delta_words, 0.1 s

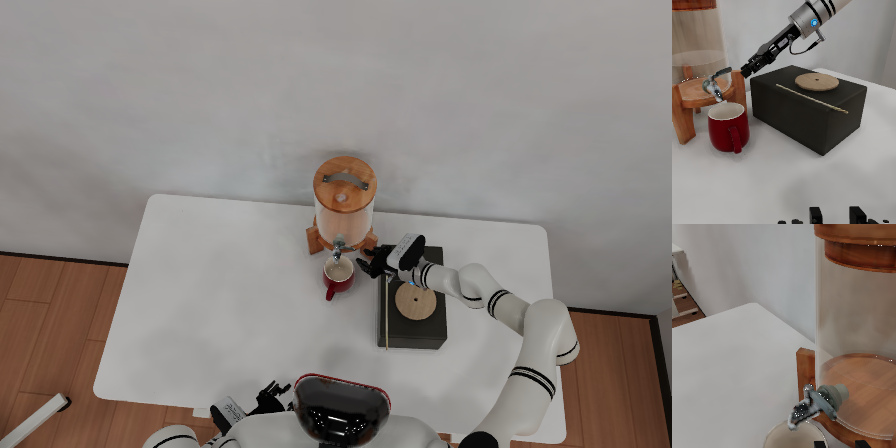R 74 1196 495, -66 59 46, 61 7 79, 27. L -106 1204 162, 62 51 59, 69 0 -72, 27. Camera 1361, 0 90 44, 100 0 0

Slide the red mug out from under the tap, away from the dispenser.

R left 13 down 26 near 19 tipnear 4 cw 4 tipright 2 open 1 L right 0 open 1
